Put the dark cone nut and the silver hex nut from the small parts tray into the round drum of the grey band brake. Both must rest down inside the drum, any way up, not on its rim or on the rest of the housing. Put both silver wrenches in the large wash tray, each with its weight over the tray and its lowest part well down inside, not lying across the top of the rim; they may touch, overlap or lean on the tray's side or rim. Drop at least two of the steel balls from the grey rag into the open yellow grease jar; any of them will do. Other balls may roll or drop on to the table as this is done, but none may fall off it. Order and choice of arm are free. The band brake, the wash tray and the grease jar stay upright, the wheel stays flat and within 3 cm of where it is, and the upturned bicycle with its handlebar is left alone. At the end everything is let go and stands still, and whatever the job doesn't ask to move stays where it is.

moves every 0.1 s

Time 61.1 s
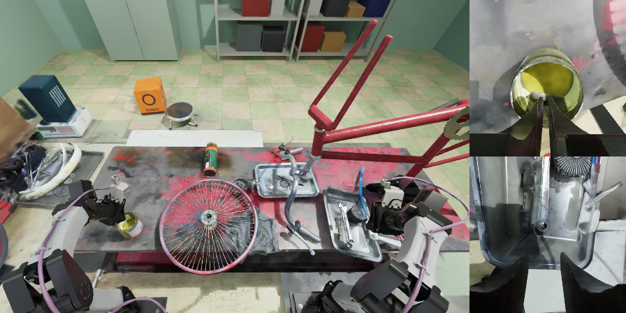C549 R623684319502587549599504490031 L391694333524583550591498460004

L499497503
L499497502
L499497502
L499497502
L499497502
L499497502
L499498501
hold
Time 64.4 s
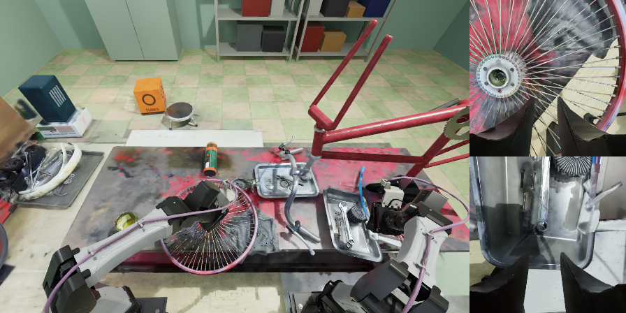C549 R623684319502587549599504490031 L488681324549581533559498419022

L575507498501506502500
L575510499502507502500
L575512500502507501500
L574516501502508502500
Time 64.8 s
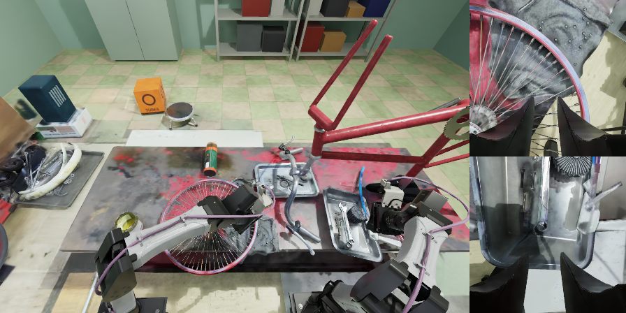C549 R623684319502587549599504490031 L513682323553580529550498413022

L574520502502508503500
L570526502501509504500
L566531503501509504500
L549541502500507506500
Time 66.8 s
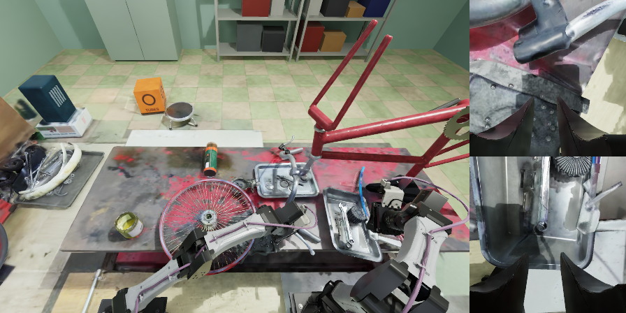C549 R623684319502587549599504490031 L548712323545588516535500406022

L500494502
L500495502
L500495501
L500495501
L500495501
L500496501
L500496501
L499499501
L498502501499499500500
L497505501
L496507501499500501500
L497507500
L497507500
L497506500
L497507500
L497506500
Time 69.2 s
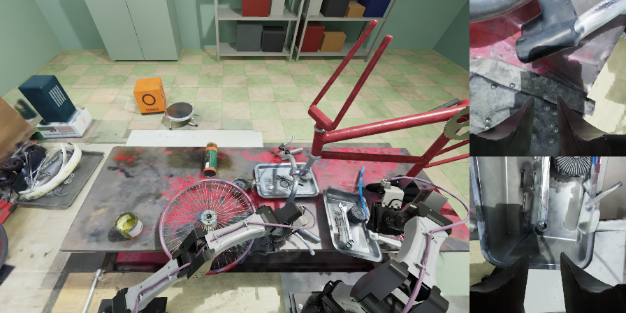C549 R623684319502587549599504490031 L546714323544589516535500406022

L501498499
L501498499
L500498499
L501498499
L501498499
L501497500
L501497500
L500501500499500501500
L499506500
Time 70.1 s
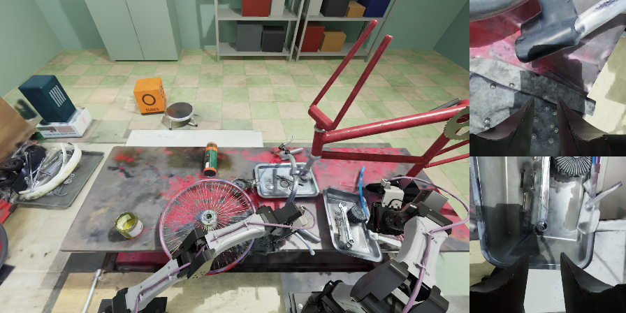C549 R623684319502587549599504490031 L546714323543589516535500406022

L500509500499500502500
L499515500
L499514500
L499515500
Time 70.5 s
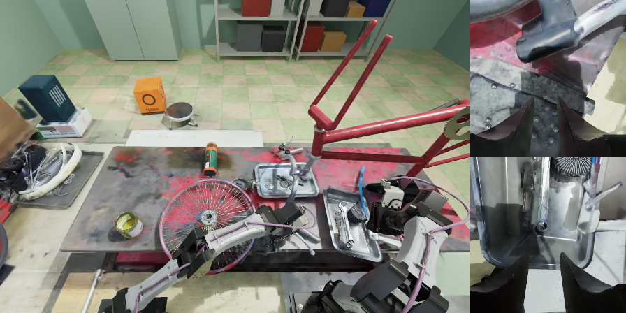C549 R623684319502587549599504490031 L546714323544588516535500406022

L497516499498500503500
L497515499498500503500
L497515499498500503500
L498515499498500503500
L498515499498500503500
L498514500
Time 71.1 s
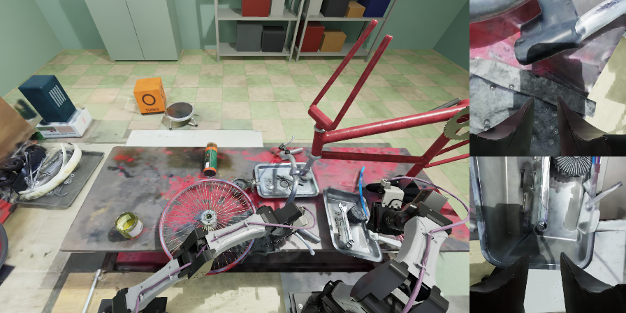C549 R623684319502587549599504490031 L546714323543589516535500406022

L498510500
L499504500
hold
hold
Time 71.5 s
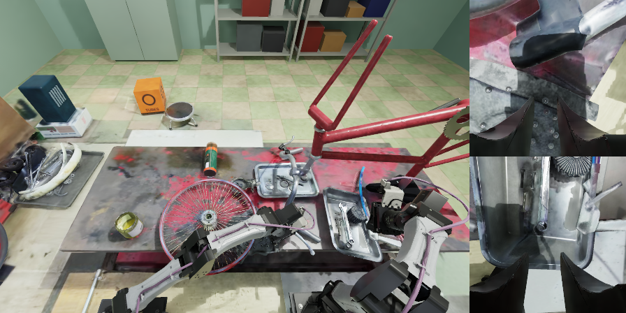C549 R623684319502587549599504490031 L546717323541590515535500406022

L500501501500500500478
L500501500500500500478
L500501500500500500492
hold
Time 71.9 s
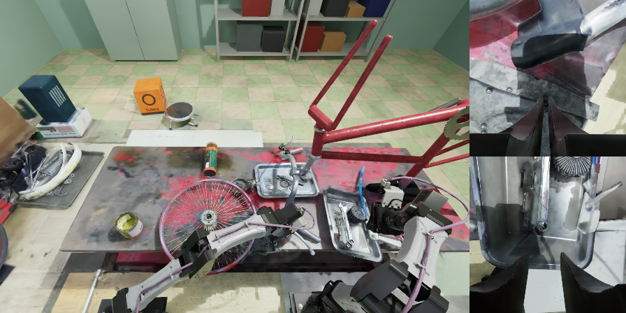C549 R623684319502587549599504490031 L546717323541590515535500406004

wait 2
L501493500501500499497
L501486501501500497497
L503466501503500494497
L505445502505500490497
L496423504507499487497
L489403507509497483497
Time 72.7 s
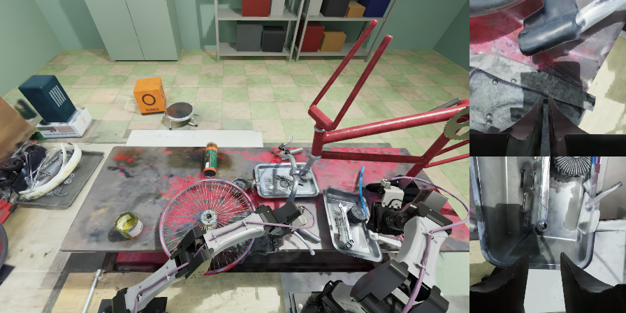C549 R623684319502587549599504490031 L545710323545587517535500407004

L465405509508494485497
L444419509506491488497
L427442507503489493497
L421458506502488495497
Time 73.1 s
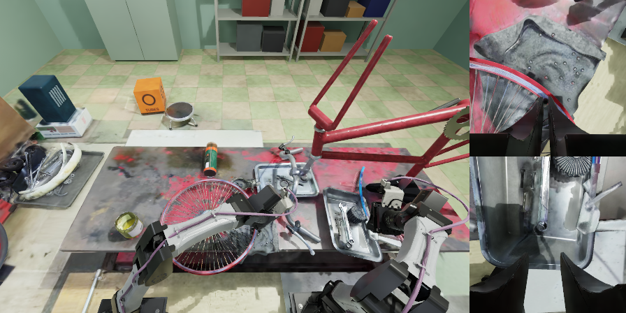C549 R623684319502587549599504490031 L530689327552581526542501409004

L420468503501488496497
L420470501501488496497
L420473500501488496497
L420476499502488496497
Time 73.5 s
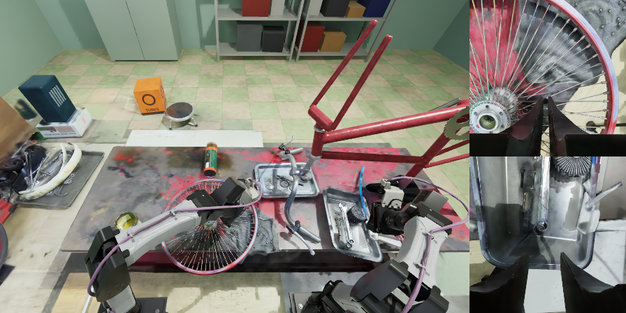C549 R623684319502587549599504490031 L502683329547582532555501417004

L420482498502488496497
L420486498501488497497
L420488497501488498497
L420491496501489499497
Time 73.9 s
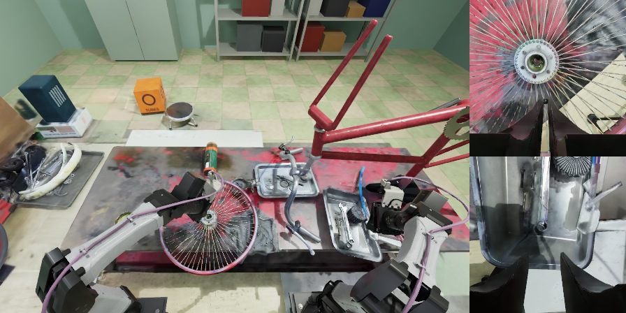C549 R623684319502587549599504490031 L470679332541581541571499430004

L420493494500490500497
L421494494500491500497
L422495493501492500497
L423495493501493500497
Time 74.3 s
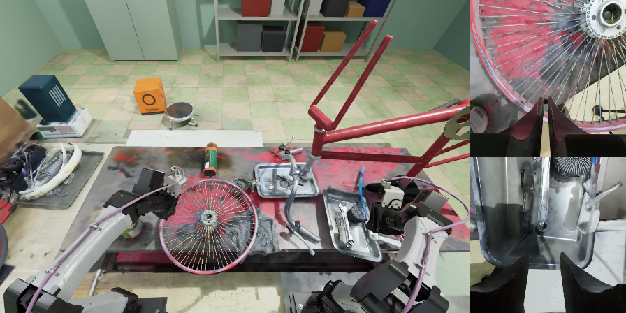C549 R623684319502587549599504490031 L441678333532583546583499444004

L424495493501493500497
L425496494502494500497
L427496495502494500497
L429495497503495500497
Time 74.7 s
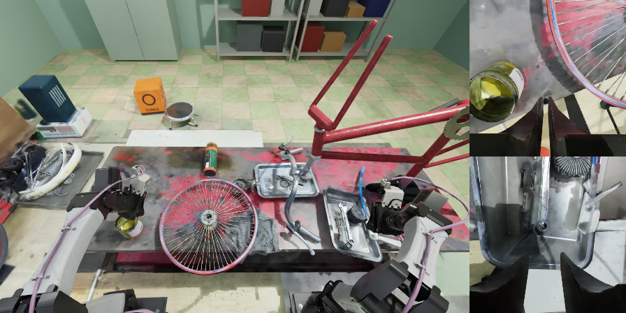C549 R623684319502587549599504490031 L412678332524584548591497459004

L440506501503498501497
L449518505504500501497
L469529504504503501497
L484538501502504500497
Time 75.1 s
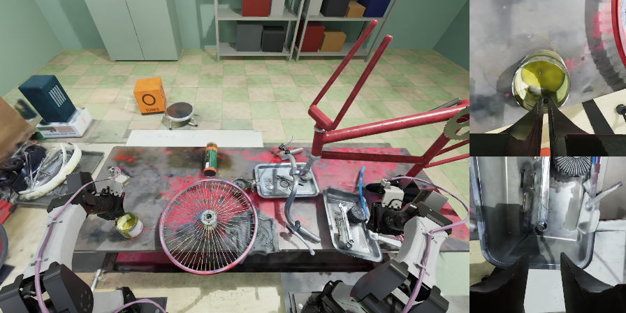C549 R623684319502587549599504490031 L394685334519584551593500464004

L498535496500504498497
L501527496500503498497
L503513497
L505506497
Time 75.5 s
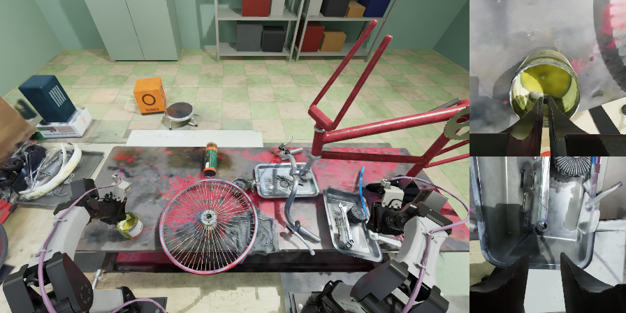C549 R623684319502587549599504490031 L392692334521584550593499462004

L505503497
L505503497
L505503497
L505503497
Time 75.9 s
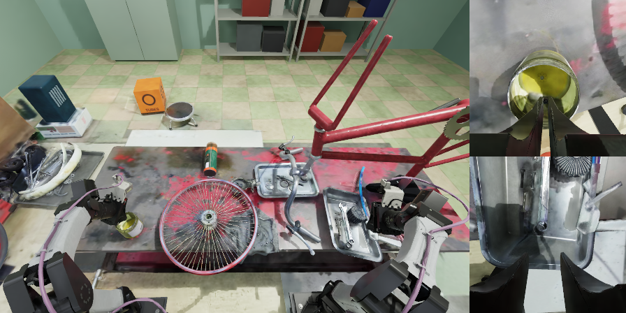C549 R623684319502587549599504490031 L392693334522584550592499462004

L504501498
L502498500
L501496500
L501496500
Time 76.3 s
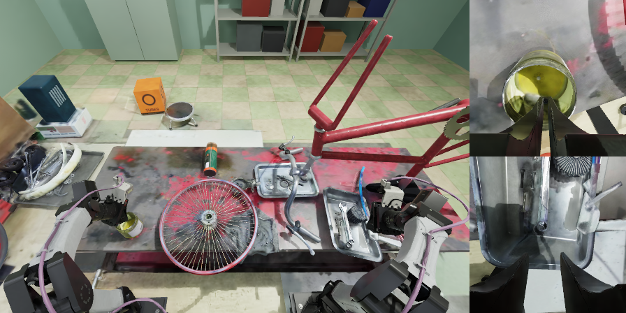C549 R623684319502587549599504490031 L393694333523584550592498461004

L500496500
L500498500
hold
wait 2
L500500500500500500517
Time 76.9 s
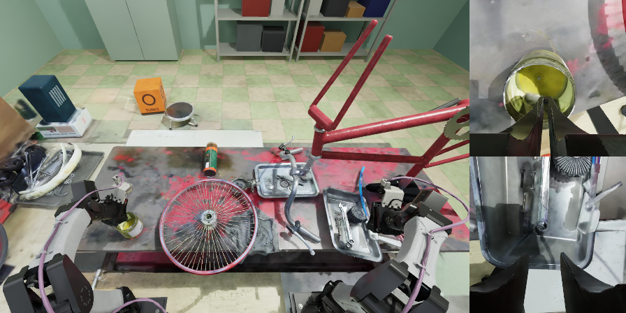C549 R623684319502587549599504490031 L393693333523583551592498461006

L500500500500500500517
L500500500500500500513
hold
hold
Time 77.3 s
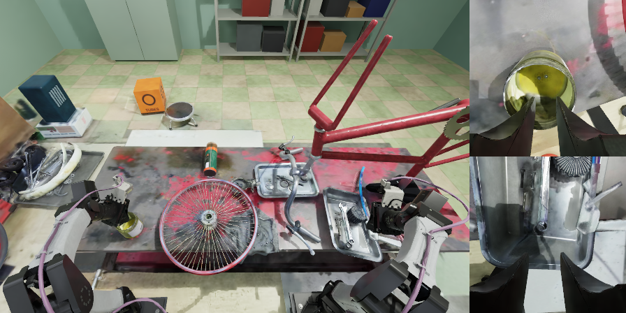C549 R623684319502587549599504490031 L393693333523583551592498461020

hold
L500491499
L500483497
L500468496
L497453500
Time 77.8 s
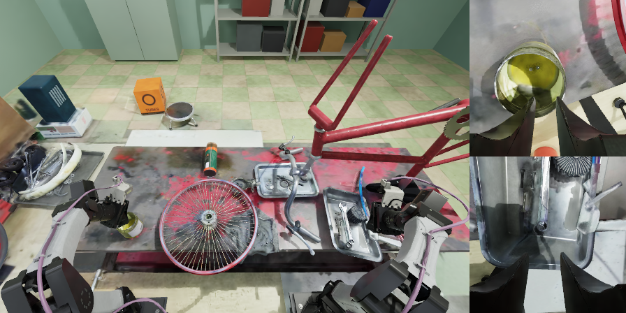C549 R623684319502587549599504490031 L395689330524585547592495461020

L495454504504500502500
L495463504504500502500
L496478503
L497487503
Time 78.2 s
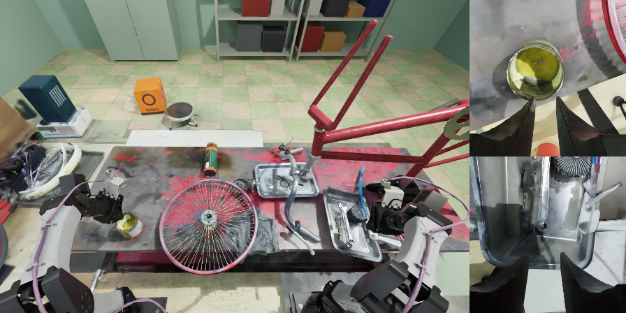C549 R623684319502587549599504490031 L394681330523584549592497461020

L497490504
L497491503
L497491503
L497491503
L498493503
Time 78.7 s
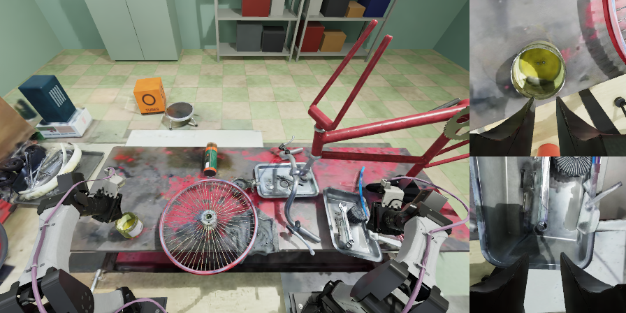C549 R623684319502587549599504490031 L393678331523583550592498461020

L499497502
hold
hold
hold
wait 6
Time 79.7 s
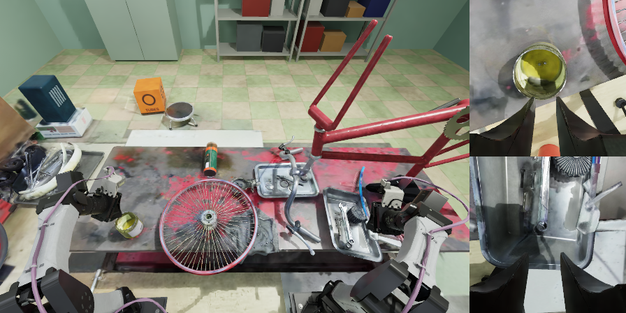C549 R623684319502587549599504490031 L393678331523583551592499461020

hold
hold
hold
hold
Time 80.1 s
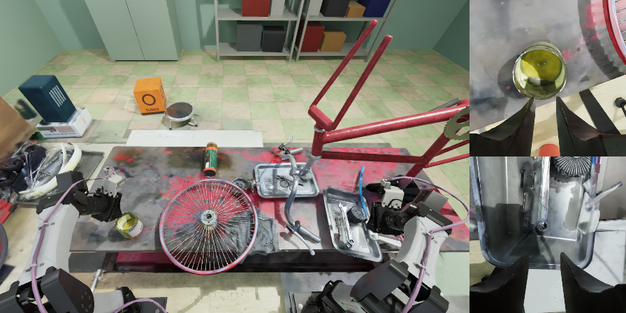C549 R623684319502587549599504490031 L393678331523583551592498461020

hold
hold
hold
hold
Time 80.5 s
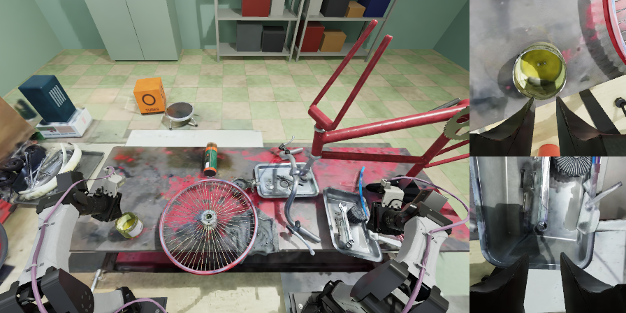C549 R623684319502587549599504490031 L393678331523583551592498461020

hold
hold
hold
hold
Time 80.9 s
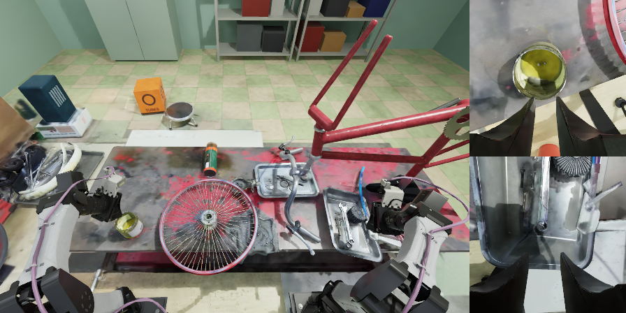C549 R623684319502587549599504490031 L393678331523583551592498461020

done
